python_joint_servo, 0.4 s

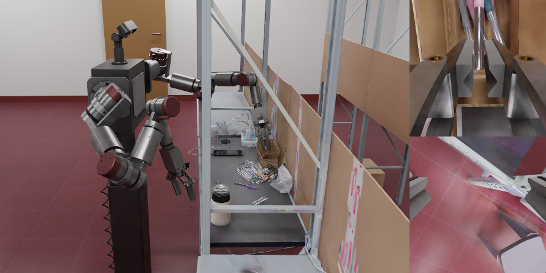R joints 135 -27 -88 -123 84 130 12, 313 -471 136, 30 -1 -95, 63 -75 21, 82. L joints 10 83 -43 -32 -59 78 52, 619 226 83, 22 -28 -93, -97 -12 -20, 9. Camera 519 -1775 855, -10 93 -34, 99 11 0
right.servo_j([2.358, -0.473, -1.531, -2.151, 1.459, 2.273, 0.207])
right.gripper.move(0.082)
left.servo_j([0.183, 1.455, -0.742, -0.550, -1.028, 1.369, 0.906])
left.gripper.move(0.009)

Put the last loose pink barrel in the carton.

left.servo_j([0.195, 1.474, -0.738, -0.499, -1.028, 1.324, 0.938])
left.gripper.move(0.000)
